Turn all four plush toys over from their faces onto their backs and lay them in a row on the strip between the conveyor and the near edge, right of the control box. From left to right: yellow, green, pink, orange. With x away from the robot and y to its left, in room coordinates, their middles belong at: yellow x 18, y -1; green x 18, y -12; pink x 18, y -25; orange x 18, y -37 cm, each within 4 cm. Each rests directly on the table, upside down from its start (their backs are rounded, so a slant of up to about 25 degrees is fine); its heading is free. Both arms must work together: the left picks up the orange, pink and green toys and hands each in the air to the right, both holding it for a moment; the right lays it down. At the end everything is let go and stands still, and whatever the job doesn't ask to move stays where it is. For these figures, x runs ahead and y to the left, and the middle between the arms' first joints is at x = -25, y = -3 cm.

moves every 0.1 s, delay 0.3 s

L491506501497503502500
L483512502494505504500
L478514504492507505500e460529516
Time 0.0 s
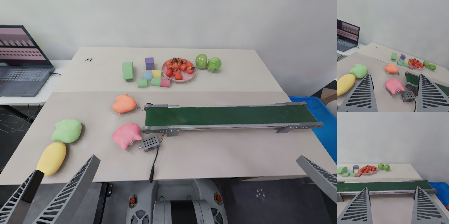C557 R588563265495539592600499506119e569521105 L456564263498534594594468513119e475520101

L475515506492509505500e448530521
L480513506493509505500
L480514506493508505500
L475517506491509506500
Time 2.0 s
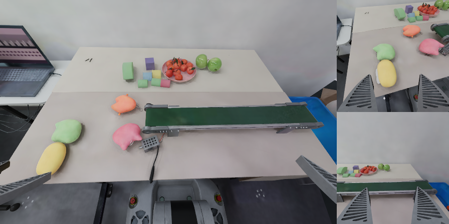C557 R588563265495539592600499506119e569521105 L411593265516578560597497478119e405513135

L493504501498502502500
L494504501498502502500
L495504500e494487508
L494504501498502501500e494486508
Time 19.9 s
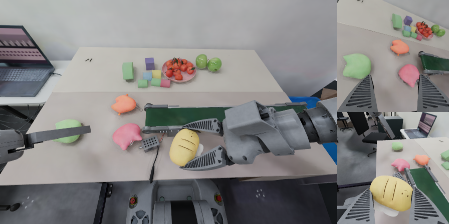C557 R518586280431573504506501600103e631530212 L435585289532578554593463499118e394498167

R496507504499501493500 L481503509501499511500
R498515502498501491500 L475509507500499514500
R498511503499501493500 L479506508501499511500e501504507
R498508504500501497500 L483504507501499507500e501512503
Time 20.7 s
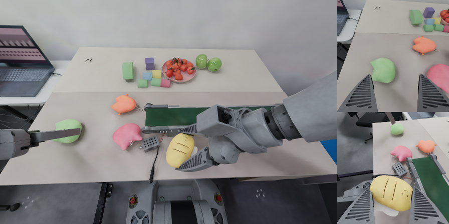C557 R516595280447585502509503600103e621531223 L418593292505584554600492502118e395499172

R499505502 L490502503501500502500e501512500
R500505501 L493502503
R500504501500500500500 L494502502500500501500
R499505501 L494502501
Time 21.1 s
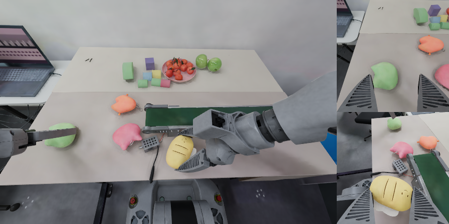C557 R517599280449586501509504600103e620532223 L413595293501584554600497502118e395500173

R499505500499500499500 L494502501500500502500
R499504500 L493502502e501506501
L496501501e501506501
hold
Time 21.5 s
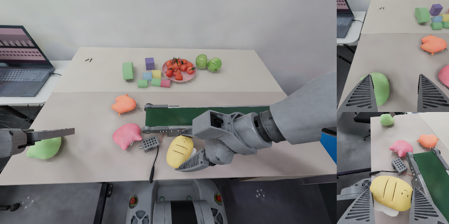C557 R517601280449586501509504599103e620533223 L411595294500584554600498502118e395502173

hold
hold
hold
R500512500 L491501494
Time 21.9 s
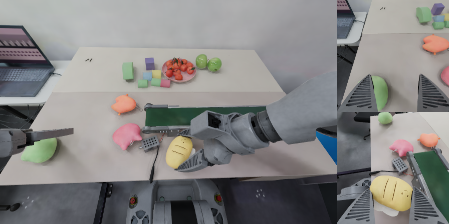C557 R516601281450586501509504599103e619533223 L410596294499584554600499502118e395503173

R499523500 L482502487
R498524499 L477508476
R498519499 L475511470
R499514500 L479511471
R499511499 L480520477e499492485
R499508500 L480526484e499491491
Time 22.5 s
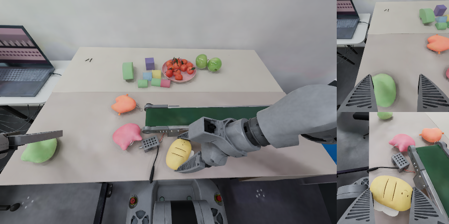C557 R517608281450587501509504599103e618535222 L402595290499583556600500502118e395504167

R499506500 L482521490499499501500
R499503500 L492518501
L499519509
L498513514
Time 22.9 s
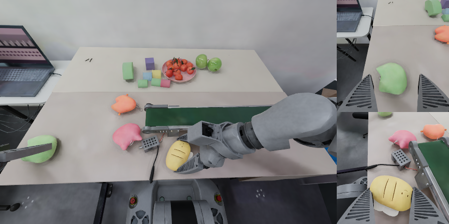C557 R517612281450587501509505599102e618536221 L394601282499584554600500502118e395503161

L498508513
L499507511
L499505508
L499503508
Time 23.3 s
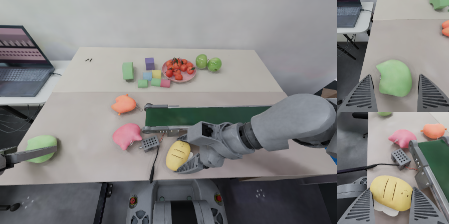C557 R517613281450587501509505599102e618536221 L393609283499585553600500503118e395503164

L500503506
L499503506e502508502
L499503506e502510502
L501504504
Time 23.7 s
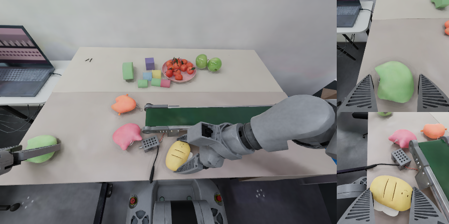C557 R517613281450587501509504599102e618536221 L392612286499585553600500503118e395504167

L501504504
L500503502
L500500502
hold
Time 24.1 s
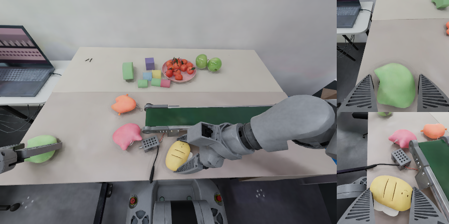C557 R517613281450587501509504599102e618536221 L392613288498584554600500503118e396506168

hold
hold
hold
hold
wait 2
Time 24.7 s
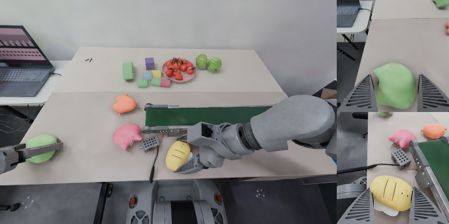C557 R517613281450587501509504599102e618536221 L392614288499584554600500503118e396506169

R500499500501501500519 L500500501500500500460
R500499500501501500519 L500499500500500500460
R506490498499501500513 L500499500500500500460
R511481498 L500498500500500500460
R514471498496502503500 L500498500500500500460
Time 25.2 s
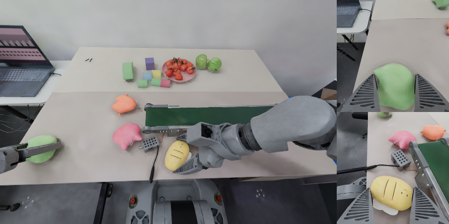C557 R516612281450586502509503599112e618536220 L392614288499584554600500503096e396506169

R516466498493504506500 L500498500500500500460
R512479500495503504500
R508487497493504506500 L502489499
R505486495489506510500 L505479498
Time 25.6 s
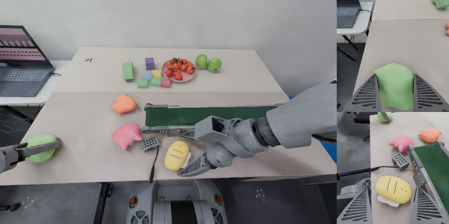C557 R520604280447585499512508599119e621534220 L392613289498584554600500503091e396506168

R508487498489507510500 L513474498503503497490e500501485
R507489497490506508500 L521474496505505494490e501503477
R505491498491504507500 L520481493505504493490
R504489498490505508500 L523483492506505491490
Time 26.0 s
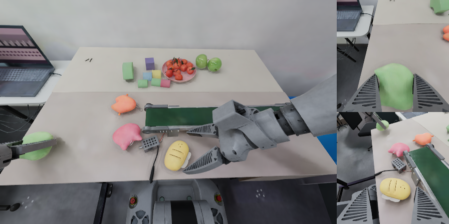C557 R523597279438578494517521596119e625531218 L393606290499583556600499502091e396505166

R505486498489506510500 L528482494509507489490
R504492498493504507500 L520490495507505493490
R504493499493504506500 L520491495506504493490
R503488498491505508500 L527484497508505491490
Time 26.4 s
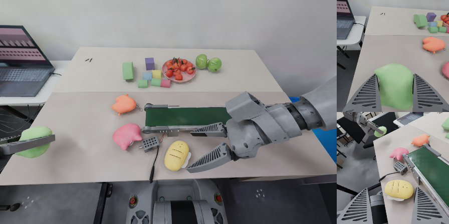C557 R524593279431571488520534592119e626531217 L401597289510578562599491496091e396506159

R504490499492505507500 L524486497508504492490
R504492498492505506500 L525488497508504492490
R504490498491505507500 L530485497508505491490
R504491498492505507500e498507494 L529485497508505492490
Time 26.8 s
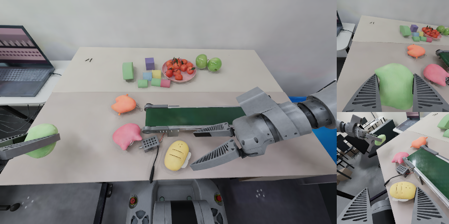C557 R526588278422561485521548585119e627532215 L412590288525567570597479485091e399508150

R504492498492505507500e498507494 L529486498508505492490
R502493493490504508500 L532487497508505492490
R503492496490504507500 L533487497508505492490
R504491498491505507500 L534486497508505491490
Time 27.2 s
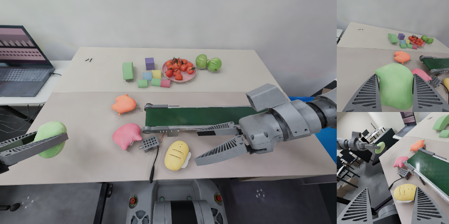C557 R527583278416551485522559578119e628533213 L424585288537556574592470476091e401511144

R503490498491505508500 L535486497508505491490
R504491496491505507500 L535486497509505492490
R504491497491505507500 L534486498509505492490e511518494
R504492497491504507500 L534485498508504492490
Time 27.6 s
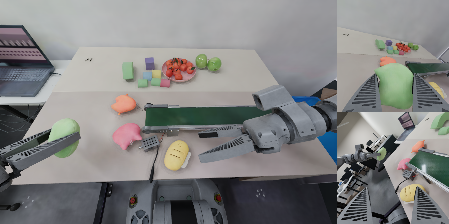C557 R528580277410540485519570569119e627534212 L438580287548542577586463466090e404515141

R504492497491504507500 L534484499508504492490
R503490498491505508500 L536485498508505492490
R503491497490505508500 L535485499508505492490
R503492497490505507500 L533486499508504492490
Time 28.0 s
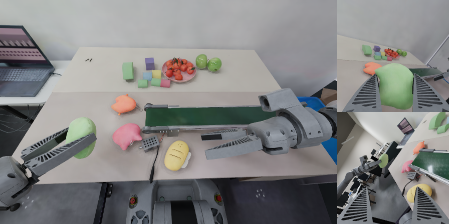C557 R529576277406531486517578560119e628535210 L450576286556530577580459457090e407521139

R503491497491504507500 L533486499509504493490
R503492497491504507500 L533486499509504493490
R503491497491505508500 L533485499508504492490
R503491497491505508500 L533485499508504492490
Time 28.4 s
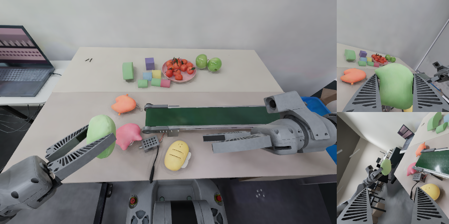C557 R530571276402518490511587548119e628537207 L467570285565513575571455446090e411528140

R504494497490504507500 L533485499508505492490
R504493498490504507500 L533485499508505492490
R503491498491505507500 L533485499509504492490e519524510
R503492497491505507500 L533484499509504492490e521524511
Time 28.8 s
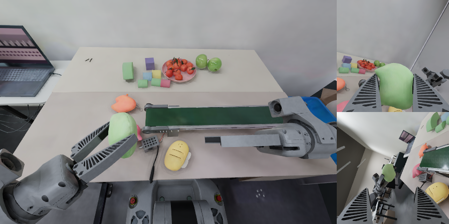C557 R531567276400506495504593536119e628539204 L481565284571498571562455436090e416535142

R503494495491504507500 L533484500509504492490
R503493496491504507500 L532483500508504492490
R504493497491504506500 L532483499508504492490
R503494497491504506500 L530484499508504493490
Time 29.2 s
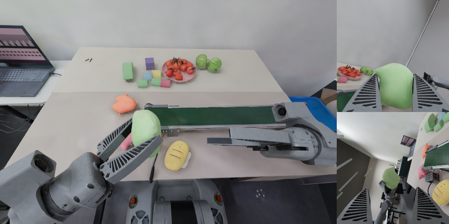C557 R532562275400495501496597525119e628540200 L495560283574482565553456427090e422543147

R502497497494502504500 L519489500505503495490
R502496496495501503500e508495493 L515491501503501497490
R503491497496502503500e510492493 L517492499502501498490
R504491499497502502500 L517491499
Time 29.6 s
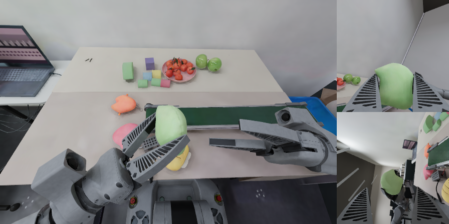C557 R533559275401487508488598515119e629541196 L508554282576469558544459420090e429550152

R503494498497501502500 L513492500502501499490
R502495498498501502500 L511494499
R501495498498501501500 L509495499502500499490
R500497498 L508496499
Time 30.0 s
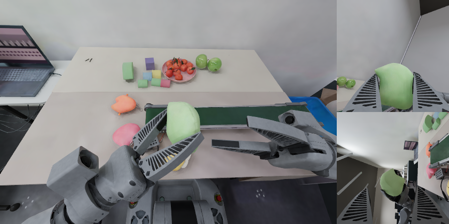C557 R535556275402483511484598510119e631539193 L514551282575466556542459419090e431552154

R501497498499500501500 L506496500
R501496498499500501500 L506497500
R501495499498501502500 L507496499501501499490
R500496498 L507496499
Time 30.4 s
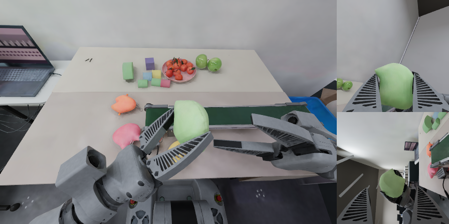C557 R535554274402482513483598508119e632539192 L517550282575464555541460418090e433553154

R500499498e505494499 L504498499
Re505494501 L502499499
R500497501 L502499500
R499495501 L502499500
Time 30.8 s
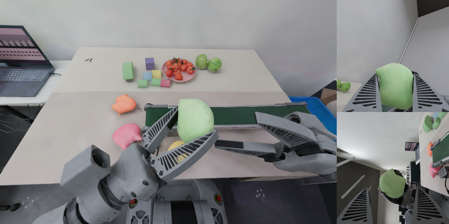C557 R535553274403481514481598505119e633539191 L519549282575463555540460418090e433553155

R499496500
R500498500
hold
hold
